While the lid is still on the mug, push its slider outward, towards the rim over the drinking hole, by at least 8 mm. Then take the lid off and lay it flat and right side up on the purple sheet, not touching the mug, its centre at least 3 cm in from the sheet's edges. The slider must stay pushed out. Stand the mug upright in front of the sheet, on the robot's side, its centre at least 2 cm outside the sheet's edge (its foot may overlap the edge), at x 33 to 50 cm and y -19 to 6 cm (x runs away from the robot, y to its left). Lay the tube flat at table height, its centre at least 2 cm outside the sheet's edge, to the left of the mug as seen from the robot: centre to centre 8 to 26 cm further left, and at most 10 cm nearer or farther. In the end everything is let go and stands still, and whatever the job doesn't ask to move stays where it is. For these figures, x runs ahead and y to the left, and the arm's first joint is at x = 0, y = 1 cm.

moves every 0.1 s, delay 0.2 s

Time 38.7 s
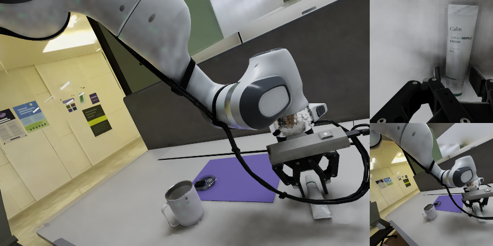C512 R543597365500600500405500532041e465456322

R499499499500500500474
R499493500500500500474
R500488500500500500474
R500476500
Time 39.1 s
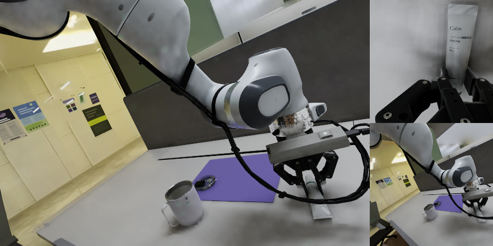C512 R543597365500600500405500532027e464455322

R499467500
R498462499
R495461498
R494468497
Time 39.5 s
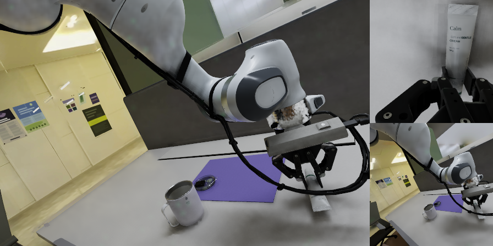C512 R544591365502600501405502532027e463452322

R493476497499500503490
R493486498499500503490
R494494498499500503490
R495499499500501503490
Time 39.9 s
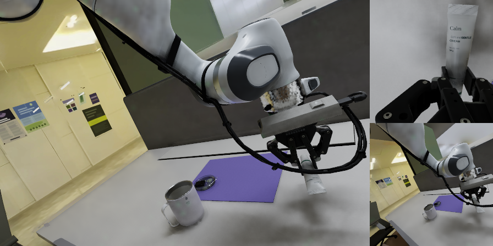C512 R544582365502600500405502532027e460446320

R495500499
R496500499
R497499500
R498499500
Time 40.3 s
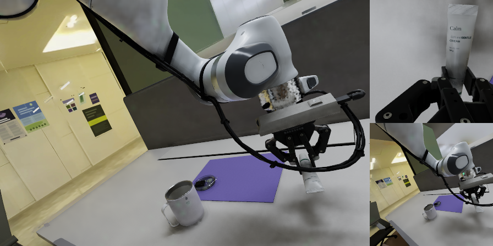C512 R544581365502600500405502532027e459445320

R499498501
R500498501
R501499502
R502500502
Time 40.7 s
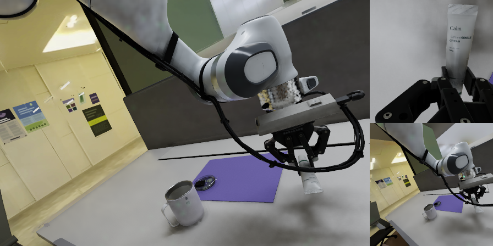C512 R543581364500600499405501532027e459445320

R502501502
R501501502
R501501502
R501502502
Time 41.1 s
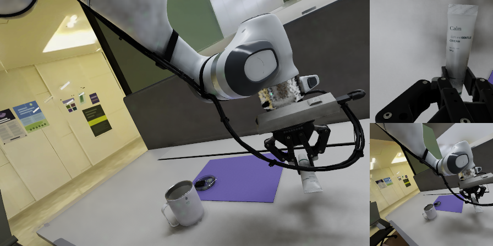C512 R543581364500600500406500533027e459445320

R501502501
R501502501
R491499505
R481496509
R462489517
R444482523
R427473528
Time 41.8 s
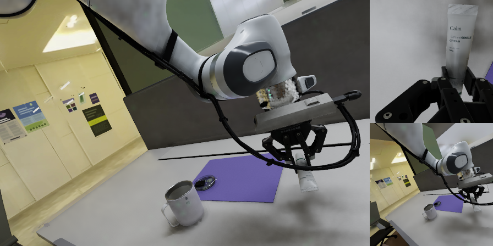C512 R541581367499600501405499532027e458444320

R418467531
R413464531499501497490
R411464528500502497490
R412466526500502496490
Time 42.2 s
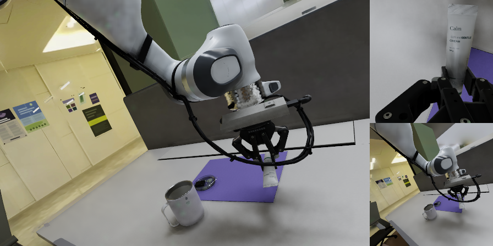C512 R523576377497600500405497530027e450437322

R413469525500502496490
R414475525500503496490
R415480526501503496490
R416487527501502496490
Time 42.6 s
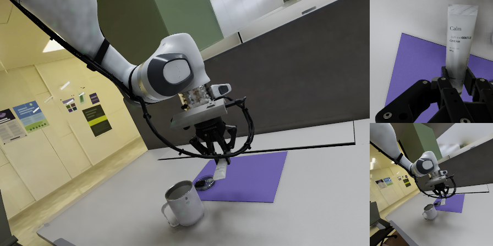C512 R497567388496600499405497530027e436427323

R417492527501502496490
R418495527501502496490
R419496528501502496490
R421499529501502496490
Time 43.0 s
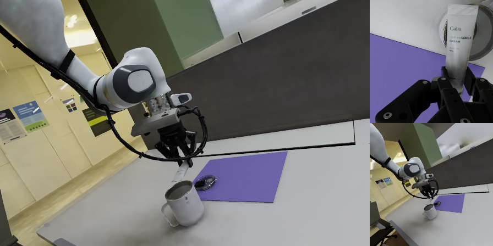C512 R471564398496600499405497531027e425422324

R422502530502501496490
R435524525502501496490
R447545520502501496490
R469564512502502496490
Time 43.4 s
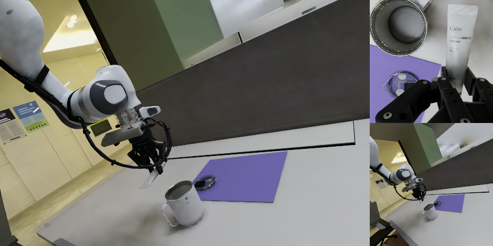C512 R445564408496600498405497531027e418421328

R486577507501502497490
R499572503501502497490
R505563504501501498490
R506546507502501497490
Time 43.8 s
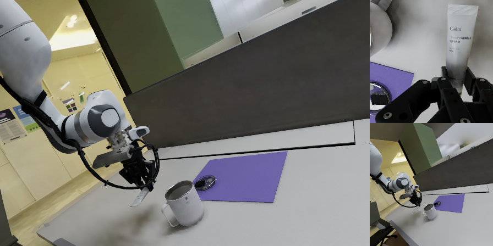C512 R433579410498600498405498531027e418427337

R505534509502501497490
R504523508502500497490
R502517507502500497490
R502511506502500497490
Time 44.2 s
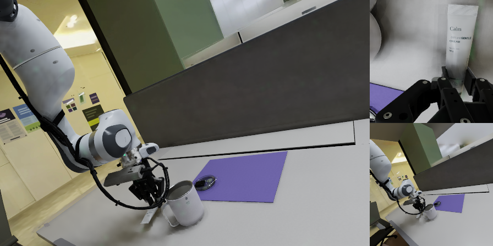C512 R434594410497600498405498532027e421435346

R503507505503500497490
R502503504503500497531
R502500503502500497531
R502500502502500497531
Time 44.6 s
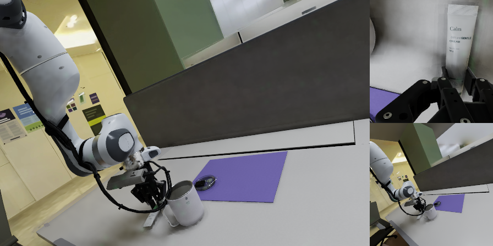C512 R433597411497600498405498532027e422438349

R502500502502500497522
R502500501502500497514
R502500501502500497505
R502500501502500497500
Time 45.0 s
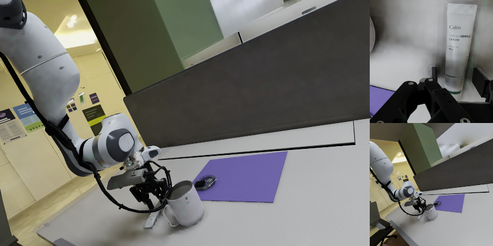C512 R434596411498600498405498532055e422438349

hold
hold
R499501498
R499501497
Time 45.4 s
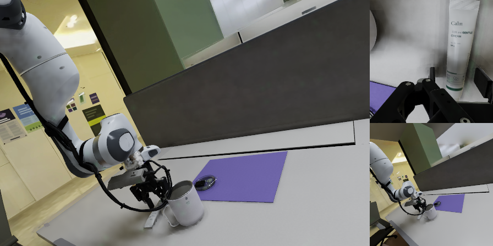C512 R434596412500600500405500532057e421438349

hold
hold
hold
hold
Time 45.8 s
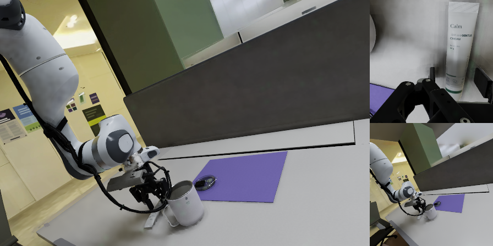C512 R434597412500600500405500532057e420438349

hold
R500490501
R500481501
R500462500500500500511
R499446499499500501511
R498430495498500501524
R497420492498501502516
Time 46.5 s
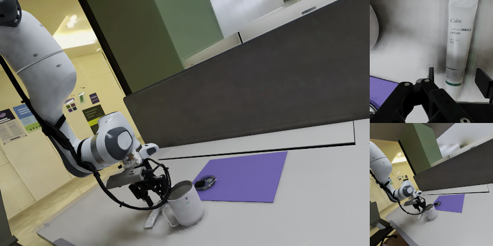C512 R435593413501600502405501532064e420435347

R497425490498500502519
R496433488498499502510
R496450487497498502500
R495463488497498502500
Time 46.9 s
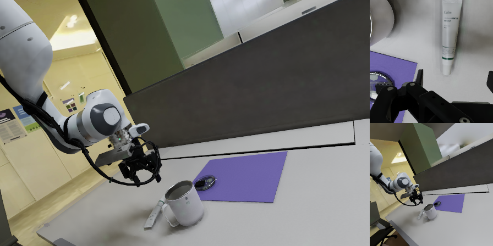C512 R435573415502600502406501534087e416425336

R495478490498498503500
R495489491498498503500
R496495492498498503500
R496497493498498503500
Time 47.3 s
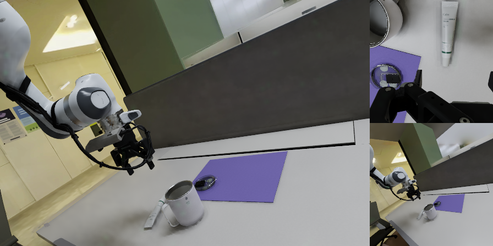C512 R435562414503600502406502534088e412420328

R497497494498498503500
R497496495498498503500
R498496496498498503500
R499496498
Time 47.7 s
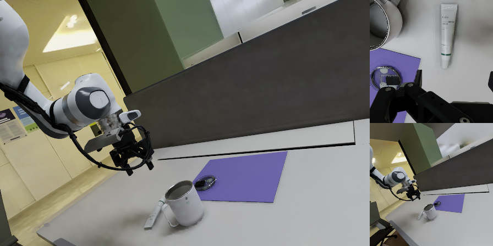C512 R435563412502600501406501534088e412419327

R499497500
R500498501
R500500502
R500501502
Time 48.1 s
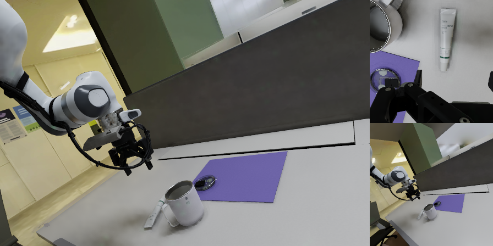C512 R434561411500600500405500532088e412419326

R500501502
R500501502
R500501502
R500501502
R500502501
R500502501
R500502501
R500502501
R500502501
R500502501
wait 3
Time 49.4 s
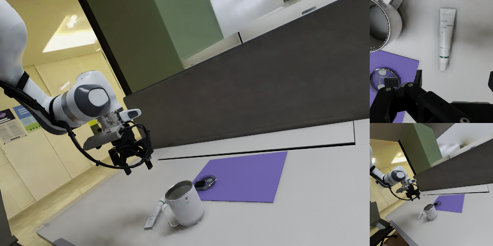C512 R434561412500600499405500532088e412419326

hold
hold
hold
hold
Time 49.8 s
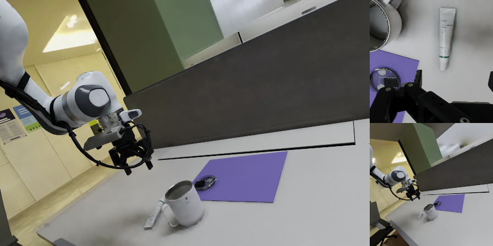C512 R434562412500600499405500532088e412419326

done
